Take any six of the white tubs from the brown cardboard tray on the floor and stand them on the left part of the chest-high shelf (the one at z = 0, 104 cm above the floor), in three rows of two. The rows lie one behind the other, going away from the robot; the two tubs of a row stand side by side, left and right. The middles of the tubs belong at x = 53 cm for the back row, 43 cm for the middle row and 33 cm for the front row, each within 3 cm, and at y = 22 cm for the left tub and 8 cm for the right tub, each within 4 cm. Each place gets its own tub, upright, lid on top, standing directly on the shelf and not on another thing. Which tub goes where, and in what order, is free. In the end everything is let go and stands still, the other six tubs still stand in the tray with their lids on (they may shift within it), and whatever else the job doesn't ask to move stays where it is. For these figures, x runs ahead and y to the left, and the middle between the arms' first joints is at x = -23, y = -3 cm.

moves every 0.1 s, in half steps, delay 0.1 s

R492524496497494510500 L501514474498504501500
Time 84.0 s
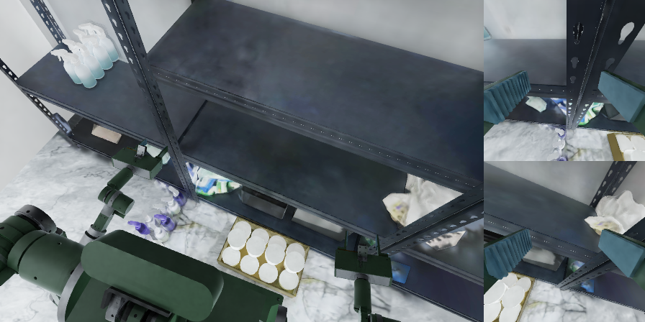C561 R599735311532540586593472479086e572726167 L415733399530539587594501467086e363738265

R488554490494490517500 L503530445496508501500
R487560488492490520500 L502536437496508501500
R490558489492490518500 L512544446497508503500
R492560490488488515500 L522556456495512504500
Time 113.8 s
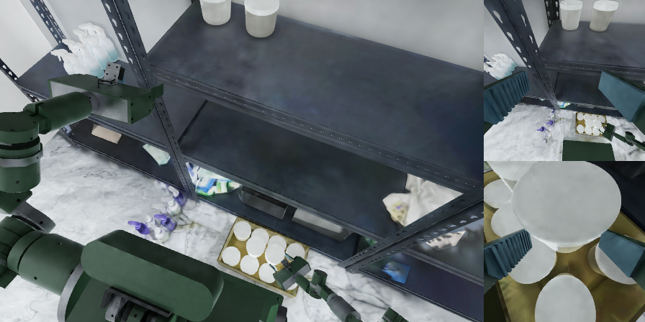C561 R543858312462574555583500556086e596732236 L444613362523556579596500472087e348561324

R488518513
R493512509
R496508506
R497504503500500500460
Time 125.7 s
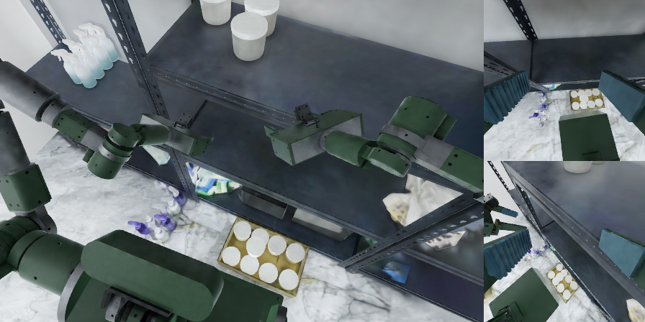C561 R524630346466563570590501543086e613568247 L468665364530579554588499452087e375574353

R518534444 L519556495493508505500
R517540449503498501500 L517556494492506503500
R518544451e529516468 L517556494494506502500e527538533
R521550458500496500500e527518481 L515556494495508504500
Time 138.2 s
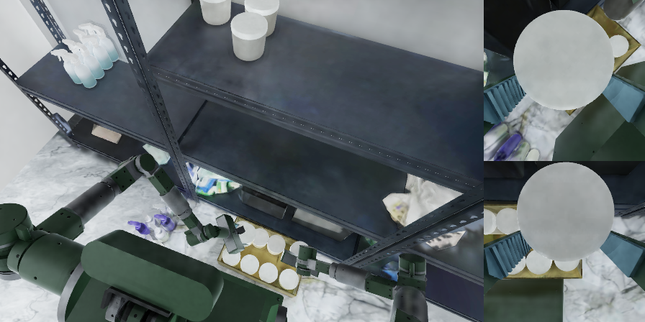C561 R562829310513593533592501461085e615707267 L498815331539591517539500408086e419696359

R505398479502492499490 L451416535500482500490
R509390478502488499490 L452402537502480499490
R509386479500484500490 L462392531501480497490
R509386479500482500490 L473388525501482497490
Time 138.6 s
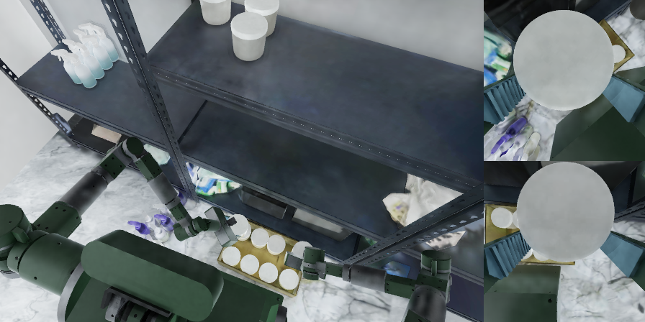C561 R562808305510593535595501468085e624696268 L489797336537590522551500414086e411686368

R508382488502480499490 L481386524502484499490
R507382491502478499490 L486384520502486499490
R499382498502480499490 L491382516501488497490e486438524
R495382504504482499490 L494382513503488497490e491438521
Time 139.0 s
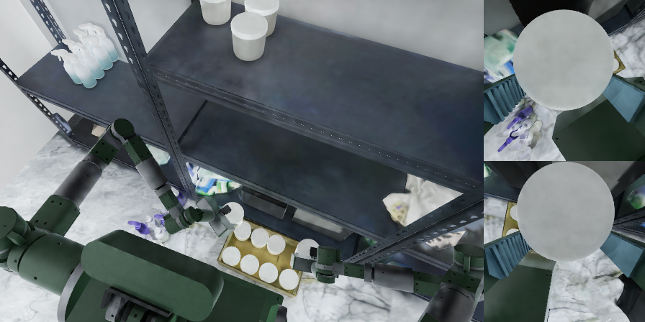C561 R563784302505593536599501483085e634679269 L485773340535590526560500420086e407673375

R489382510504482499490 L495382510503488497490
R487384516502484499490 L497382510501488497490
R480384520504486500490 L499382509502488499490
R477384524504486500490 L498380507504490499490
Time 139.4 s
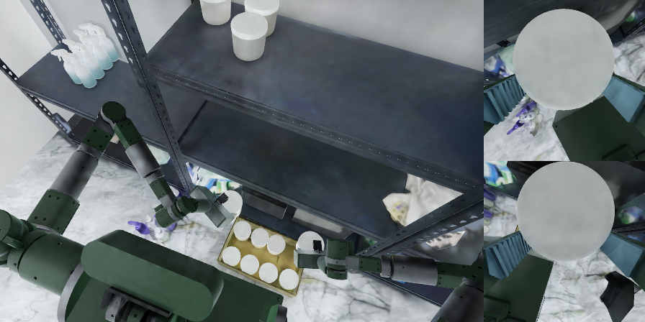C561 R560760304501593538600501496085e638663272 L484749343533589531568500427086e406658378

R475386524504486500490 L498380507503490497490
R474386527506488500490 L496382506503490497490
R469386526504490499490 L494380507505490496490
R467386527504490500490 L491380505505490496490
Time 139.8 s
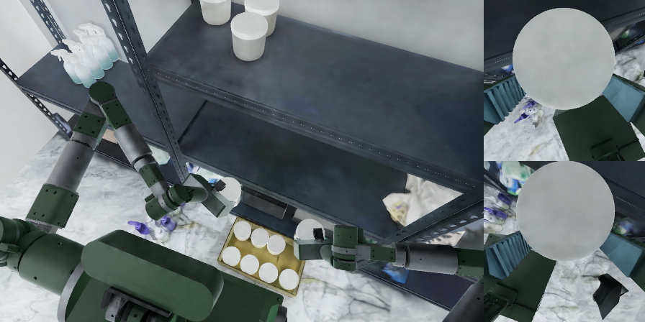C561 R556736308497592540600501504085e637646276 L483724344532588535573500432086e406640379

R467388527506492500490 L489382504503490497490
R467388525506492500490 L486382503504488499490
R464386524506492500490 L482382502506488498490
R465386521506494500490e475402501 L480382503505490496490
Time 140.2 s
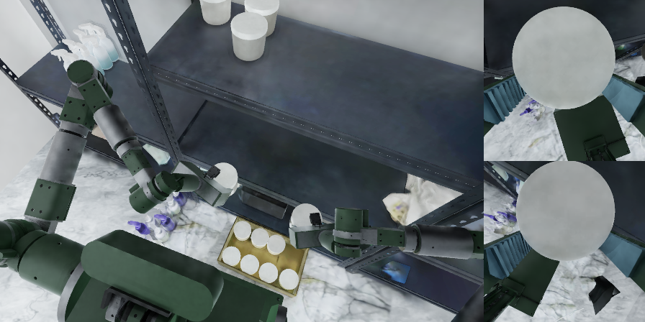C561 R549713313495590543599501511084e634629279 L480699344531587539579500438086e404620377

R463386520507494502490e473400495 L474382503505490496490
R463386520507496502490 L470384505507488495490
R464386518507496502490 L468386505507488495490
R465386515509496501490 L466386506507488495490
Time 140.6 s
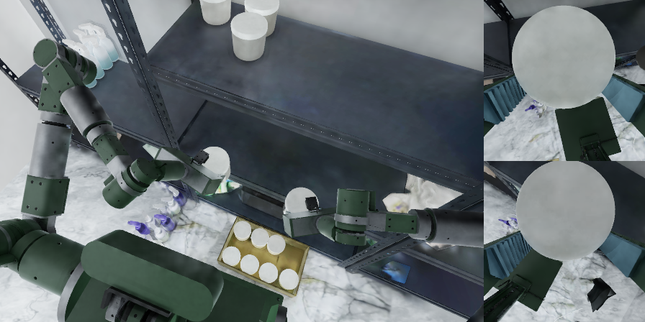C561 R541690316492588546599501515084e628611278 L475676344530584545583500444085e398602371

R466394512509498501490 L462386508507488495490e442414458
R467402510506498500490e470428481 L463386509507486495490e438416453
R471416509504500500490e472436481 L462384514507486495490
R476426509506500500490 L461386516508486497490
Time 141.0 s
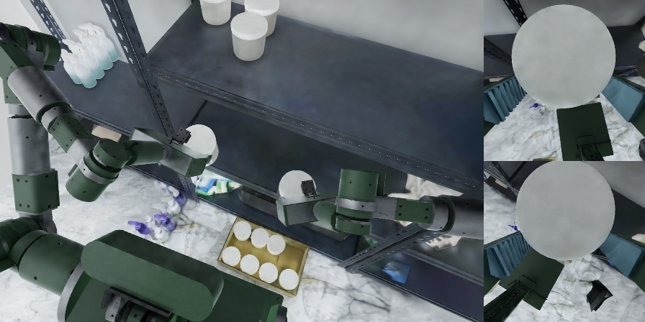C561 R534669319491586550599501516084e623598276 L467652346528581551588500452085e386586364

R484456504 L468406518508488497490
R492480501 L475426520505490496490e458464467
R496490501 L480434520505490496490e460468468
R497494503 L485434529506488498490
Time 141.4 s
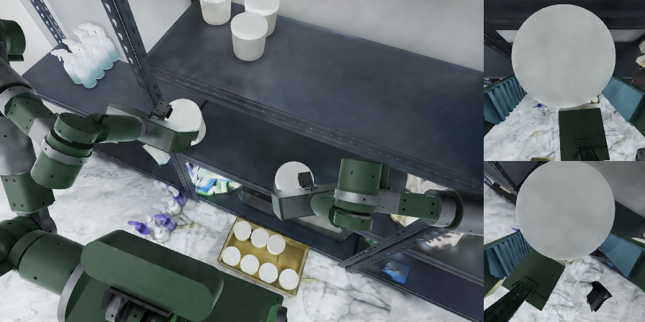C561 R532661319491585552599500516084e620592274 L461634349525578557592500460085e377578357

L492438535506488498490
L494440536506490498490
L504450545504490499490
L512458555504488499490
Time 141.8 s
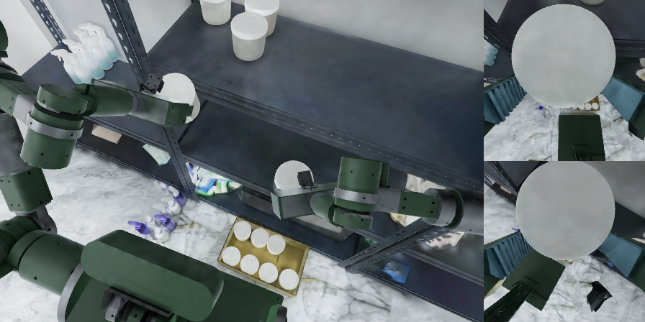C561 R531660320491585552599500516084e620592274 L460621357521576562594500467085e374575353

L516462556504488499490e507488489
L520472559502490499490e510492492
L523480562502492499490
L525484563502492499490
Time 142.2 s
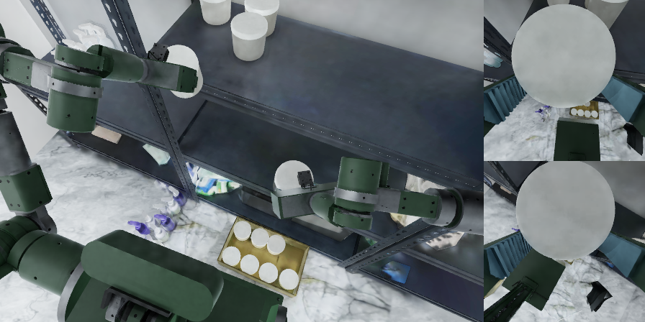C561 R531660320491585552599500516084e620592274 L463613370517574565597500475085e375573352

L524490564502492499490
L522494566502492499490
L522496566500492500490
L520496567500494500490
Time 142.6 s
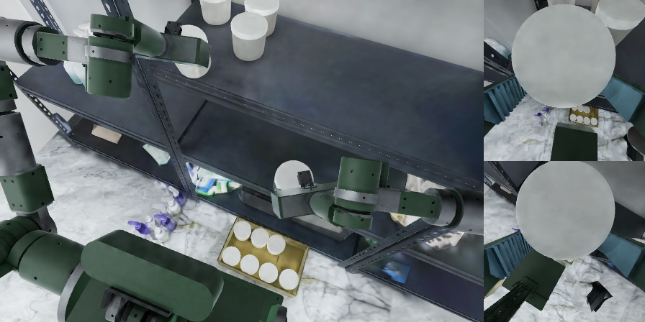C561 R531660320491585552599500516084e620592274 L468612383513574566598500481085e380575354

L517500568500494500490e515504505
L514502567500492500490e516504503
L509502569502492499490
L505502571502494499490
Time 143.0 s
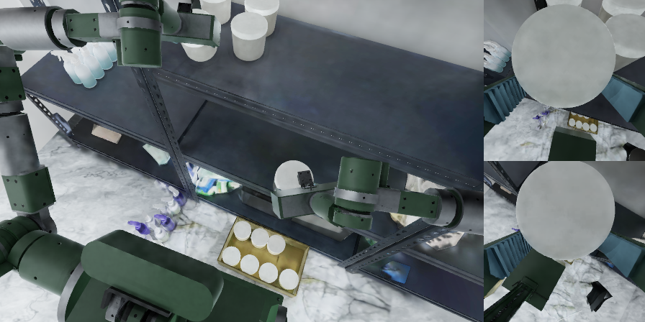C561 R531660320491585552599500516084e620592274 L471611398509573567599500486085e384577356

L505504571500494500490
L501504566500494500490
L495506557500494500490
L495504549
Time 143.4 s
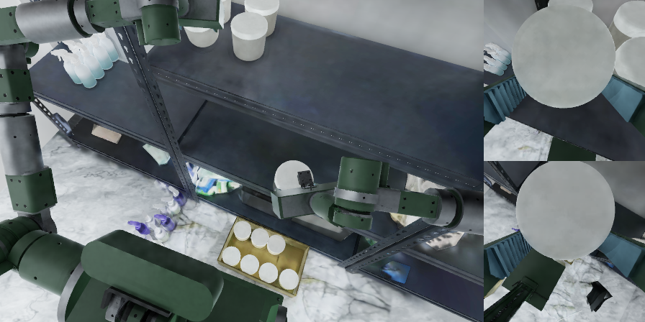C561 R531660320491585552599500516084e620592274 L471612412507573568599500490085e386580359

L496502540
L497502531500496500490
L498508522
L499512515
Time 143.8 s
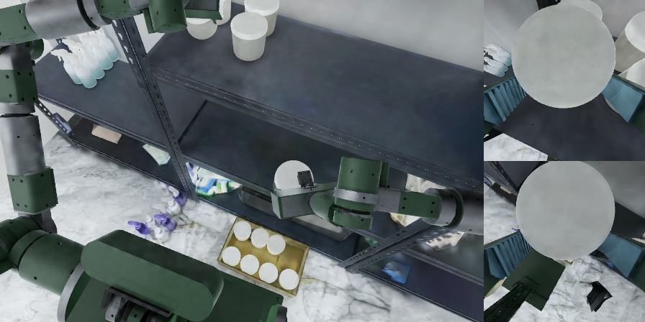C561 R531660320491585552599500516084e620592274 L470613419505573568600500492085e387582360

L498512511
L497510510
L498506507
L499506503
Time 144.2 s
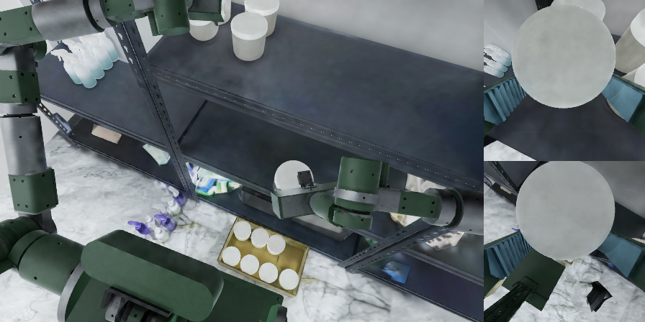C561 R531660320491585552599500516084e620592274 L471615421505573568600501492085e388583361

L501508502
L499510503
L498508501
L500504500
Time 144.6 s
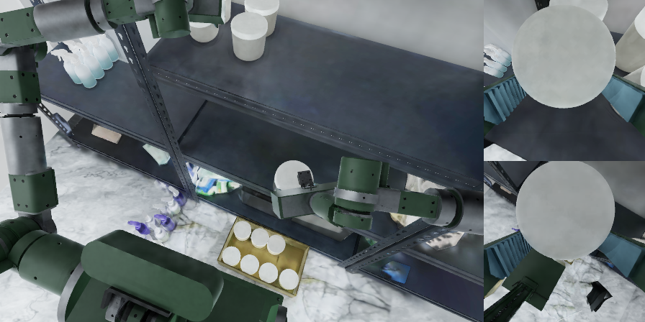C561 R531660320491585552599500516084e620592274 L471617421505573568600501492085e388584362

L501502502
L501500502500500500514
L500500500
hold
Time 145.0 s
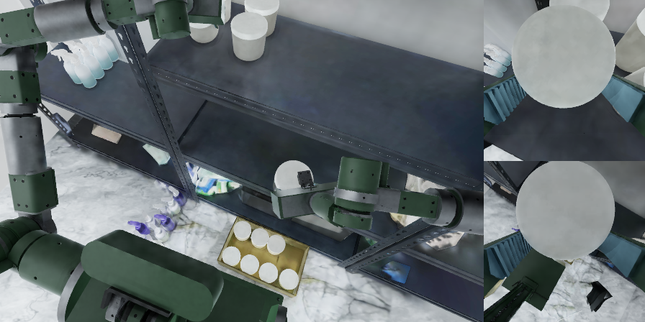C561 R531660320491585552599500516084e620592274 L471617422505573568600501492088e387584362

hold
hold
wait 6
R489472504503500501490 L498498482
R477444506 L494494462
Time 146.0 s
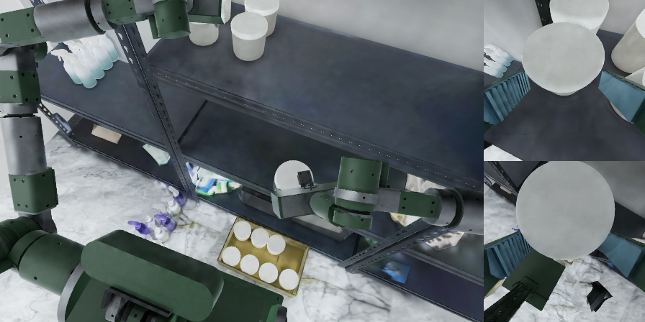C561 R531659320491585552599500516084e619591274 L471617421505573568600501492088e387584362

R473434508504500500490 L494492455
R474434510507500502490 L491492446502504499500
R473434512507500502490 L485492435
R471436513 L484490433502506499500
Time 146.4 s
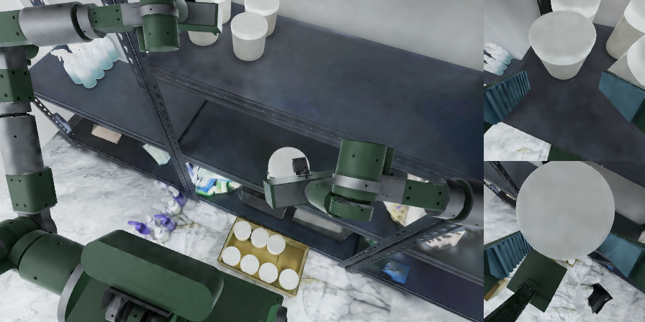C561 R526646322491583555599501516084e615585273 L469616411507572569600500490088e384581360

R469438516504500500490e464460490 L480490435503508501500
R466440519504502500490e464460490 L476492434504508500500
R467440521506502500490 L474492435504508499500
R464444524 L471490438504512499500
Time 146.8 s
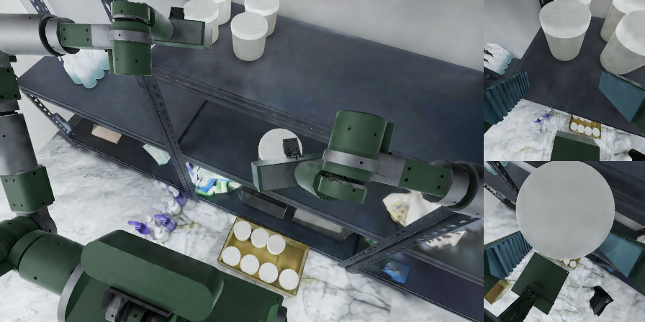C561 R519633326491581558599500515083e608578272 L465614396510571570599500485088e377578357

R463446526504500500490 L467492440504512499500e447486479
R461448527505500502490 L465492440504512499500e449484476
R461454533504500500490 L460490444506514498500
R459458539504502500490 L455492448506514498500
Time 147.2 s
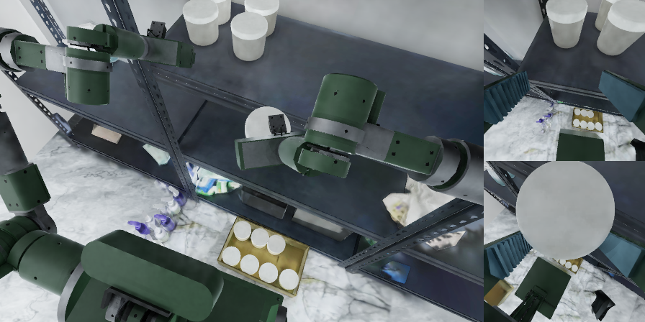C561 R512622332490579561599501515083e600574274 L458613384517569570597501476088e367576353

R459462539 L453492449506514498500
R458466543504500500490 L449492453506516498500
R456472548e449486512 L444492459506516498500
R457474550e447488513 L443494461506516498500
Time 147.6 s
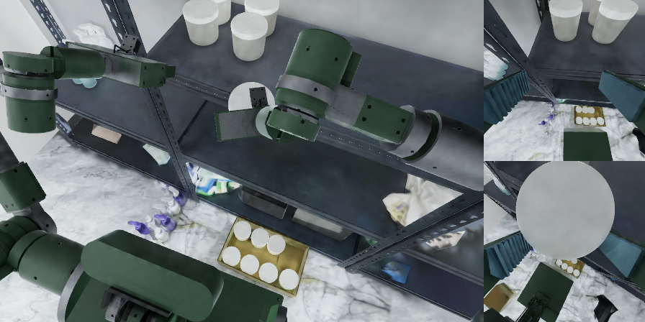C561 R503614341490577563599501514083e590571278 L448611373526566570594500465088e353578351

R457480552503500501490 L439494467506518498500
R456486555 L435494473505518496500e407540479
R458488554502500499490 L436494477507516495500e408546476
R458490554 L432492484507516495500
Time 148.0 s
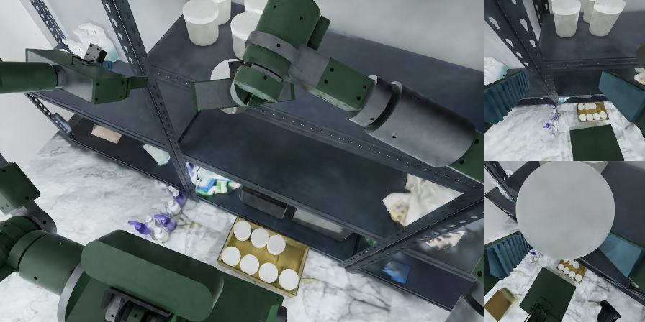C561 R494609352490576564599501515083e579571282 L435610366536563569588501453088e336586348

R457494556503500501490 L430494490505516496500
R457496556 L431496491504514494500
R459498556 L431496498504514494500
R458500558 L433496503503514497500
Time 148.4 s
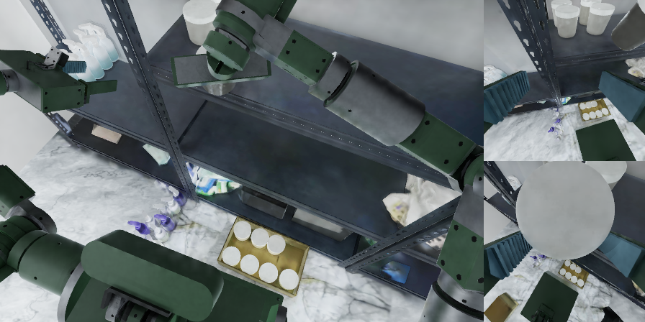C561 R486608364490575565599501515083e568573287 L421608364546558567582501443088e319600344

R458502558502500499490 L434498505503512497500
R459504556 L455498506500508496500
R459506558 L478500504
R459506558500498500490 L486500503500502500500
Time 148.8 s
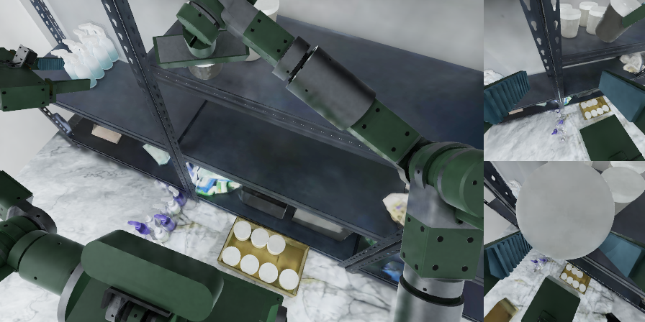C561 R477608377490574566599500515083e555576291 L410608365552556564578500437088e308614341

R459510556 L492500501e490508489
R461510555 Le492502490
R463510550
R474508533
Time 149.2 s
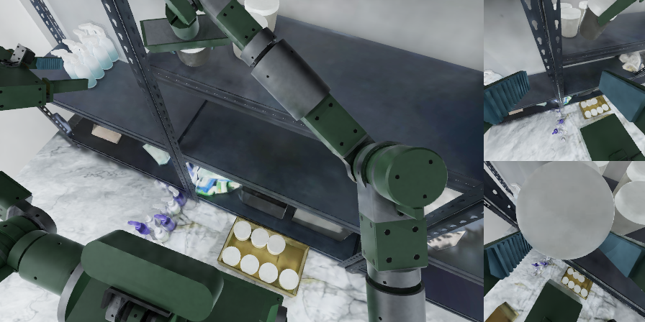C561 R470609389489574566599500516083e542582294 L409608365553556564577500436088e307615339

R479514523503498501490
R480516520
R486516520
R490512512
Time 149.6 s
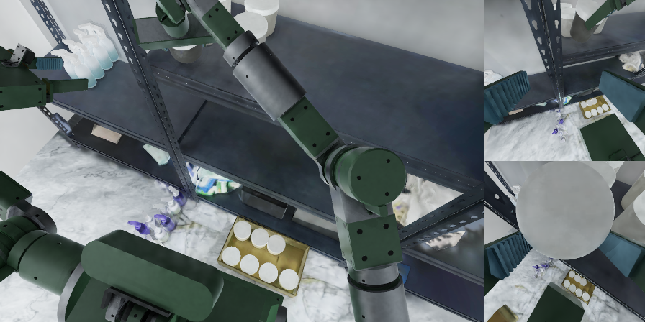C561 R465612394488574567599501517083e534585295 L409608365553556564577500436088e307615339

R493512505
R496512501
R498512501
R500510500
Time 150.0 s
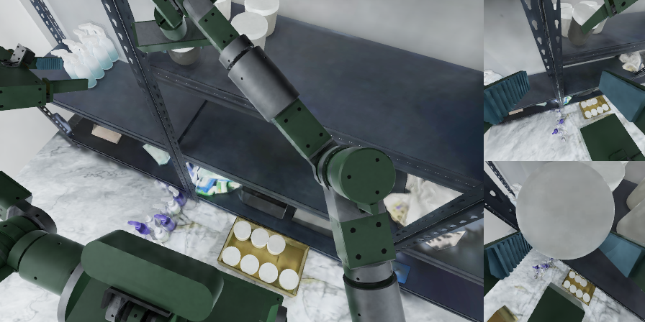C561 R463615394488574567598500517083e533587296 L409608365553556564577500436088e307615339

R500508500
R501508502
R501510502
R501508502
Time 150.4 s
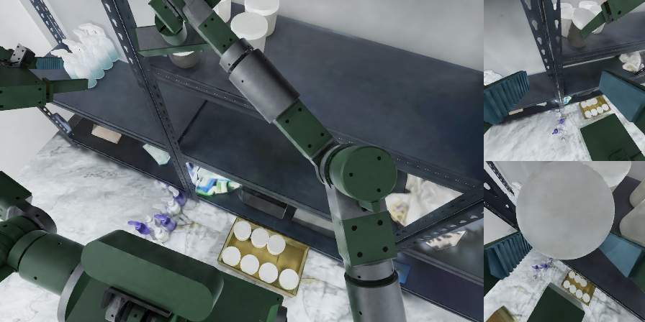C561 R463617394488574567598500517083e534588297 L409608365553556564577500436088e307615339

R501504502500500500514
hold
hold
hold
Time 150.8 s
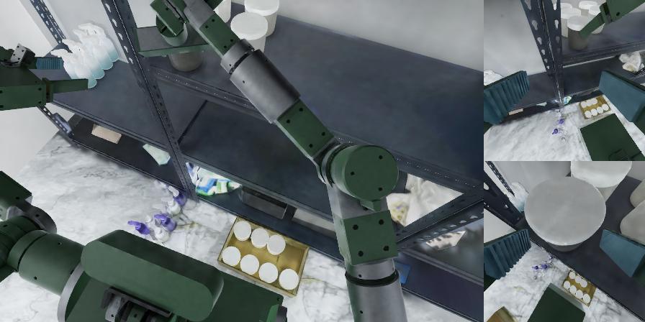C561 R463617395488573567599500517088e534588297 L409608365553556564577500436088e307615339

hold
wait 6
R503498484
R506496470
R517494453
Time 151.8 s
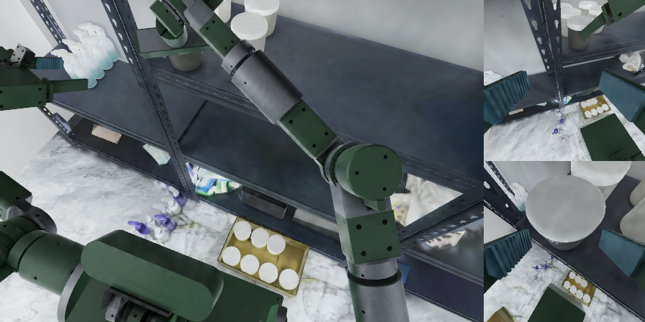C561 R463617393488573567598500517086e537587297 L409608365553556564577500436088e307615339

R525494440
R528492436
R533496439498500501500
R537498439
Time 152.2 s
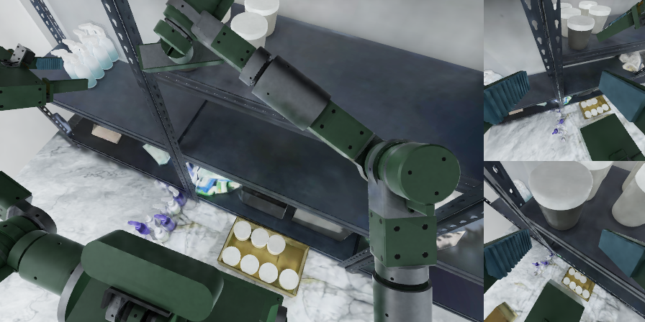C561 R468616380488573567598501517086e548581295 L409608365553556564577500436088e307615339

R540498441497500499500
R543500444
R547502449
R550504450498498501500
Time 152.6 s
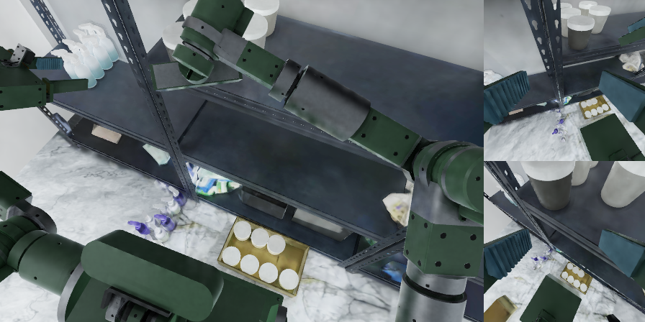C561 R476617368488575566598500518086e561577291 L409608365553556564577500436088e307615339

R550508452
R554510455497498499500
R554510457
R557512458497498499500
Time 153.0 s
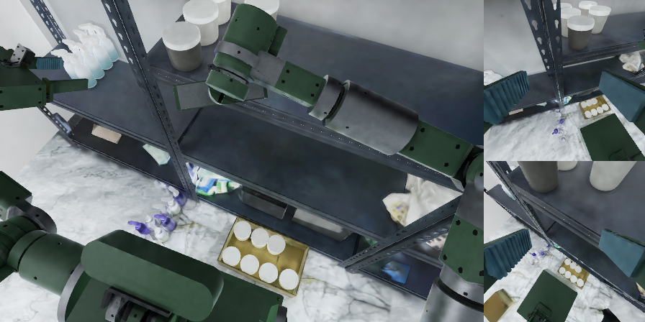C561 R486619358488576564598500519086e574575287 L409608365553556564577500436088e307615339

R558516460
R558516461496498501500
R557520464
R558524468497498499500
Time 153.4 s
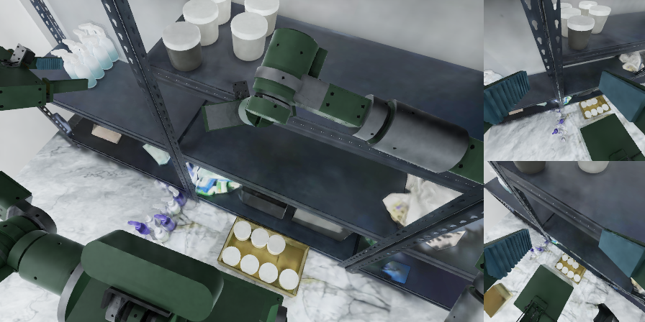C561 R498622349487577562598500521086e587575283 L409608365553556564577500436088e307615339

R558524468
R557528468498498501500
R557532470498496501500
R556534473497496499500e560514467
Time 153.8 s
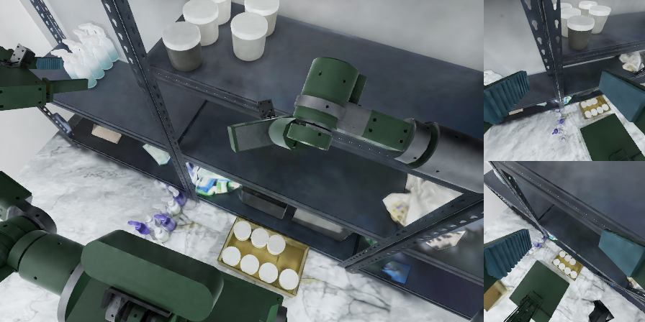C561 R510628342486578561597500523086e600578278 L409608365553556564577500436088e307615339

R552538474497496499500e556514467
R550544473498496501500
R548544474498496501500
R545550477498494501500
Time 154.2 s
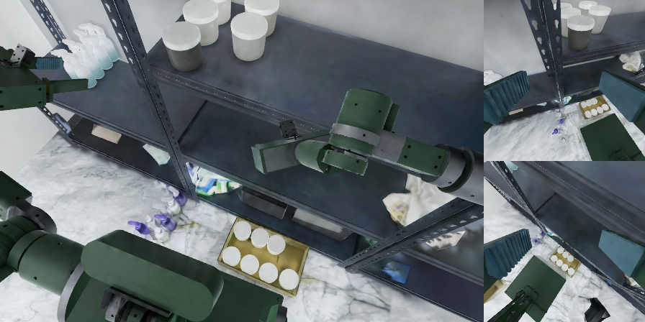C561 R520636336484579559597500526086e612582272 L409608365553556564577500436088e307615339

R539554479498494501500
R539556479500494500500
R534560481500494500500
R531562484500494500500
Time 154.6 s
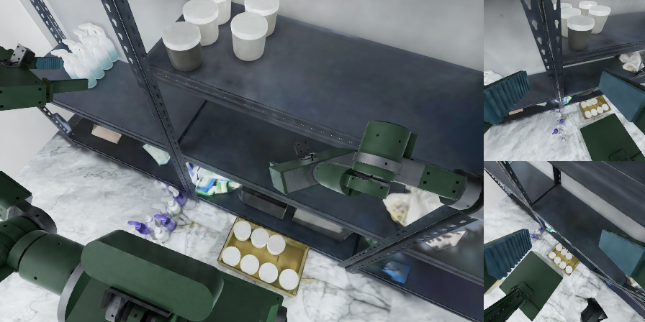C561 R528648332481579558595500531086e622589269 L409608365553556564577500436088e307615339

R529562485
R524566485500496500500e530526483
R520568486500494500500e527526486
R521566488500494500500
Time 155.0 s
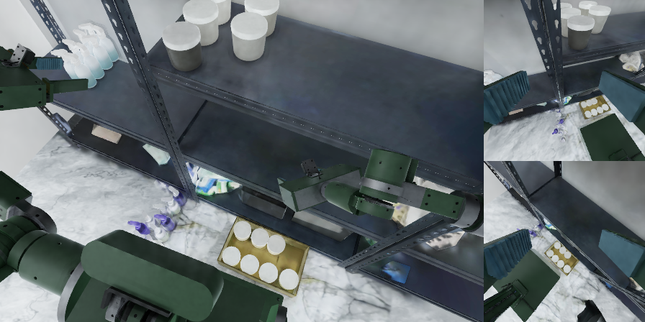C561 R534661328479579557594500535086e629596266 L409608365553556564577500436088e307615339

R520566491
R516570492501496502500
R516570490
R516570490
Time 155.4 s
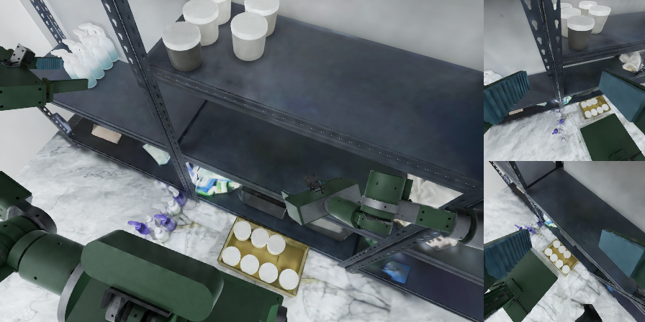C561 R537675327477579557593500538086e634603266 L409608365553556564577500436088e307615339

R514570493500498500500
R514568493e511530502
R516570492e510530503
R516570492
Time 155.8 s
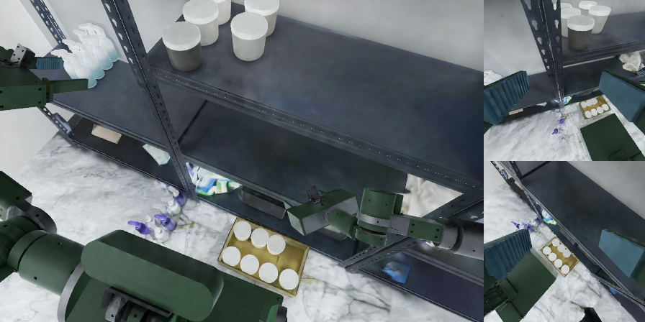C561 R541690325476579557592500538086e637611267 L409608365553556564577500436088e307615339

R516570492
R517568494501502502500
R517570494
R517570494500502500500
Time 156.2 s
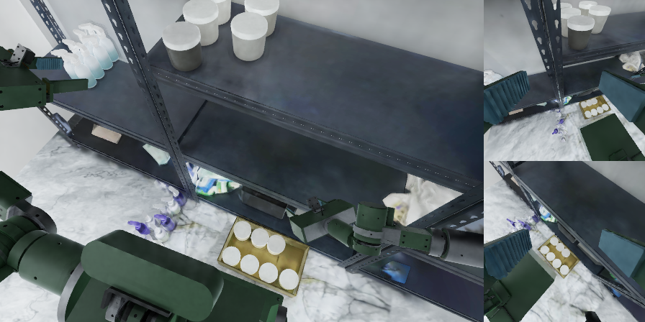C561 R544704324476578558593501538086e639620268 L409608365553556564577500436088e307615339

R517570494500504500500e504544511
R518570491500506500500e502546512
R518570491499506498500
R517570494497506499500
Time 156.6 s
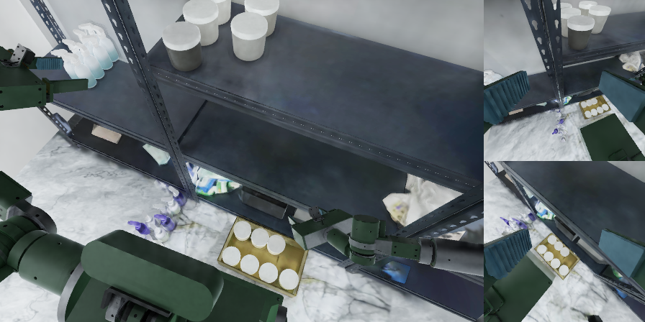C561 R548718323478578559594501535086e641631269 L409608365553556564577500436088e307615339

R517570494498508501500
R517570494498508501500
R514572493497508499500
R514572493497510499500
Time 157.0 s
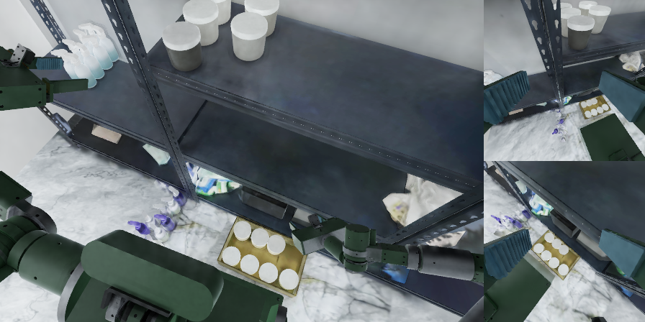C561 R551732322481579559596501530086e641643270 L409608365553556564577500436088e307615339

R512570493498510501500
R510570492498512501500
R510572492497512499500
R507572491497512499500
